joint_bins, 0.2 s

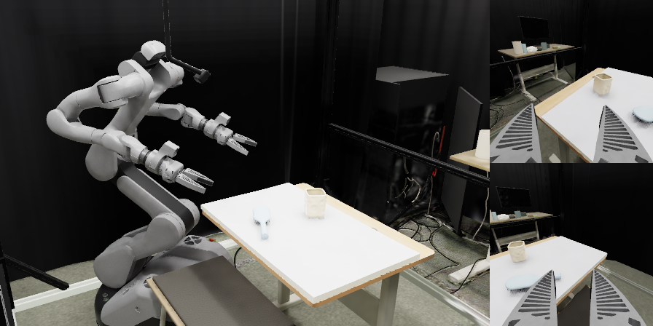R joints -124 1 13 -162 7 -18 10, 349 -266 223, 93 4 -35, 5 -100 3, 66. L joints 125 -3 -8 -161 -4 19 -5, 347 264 205, 93 1 -38, 0 -100 -2, 119. Camera 999 -1681 880, -31 89 -34, 94 33 0

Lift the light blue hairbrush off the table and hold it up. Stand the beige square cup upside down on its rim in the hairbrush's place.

145 112 149 137 136 118 149 101 110 133 130 140 129 129 126 252
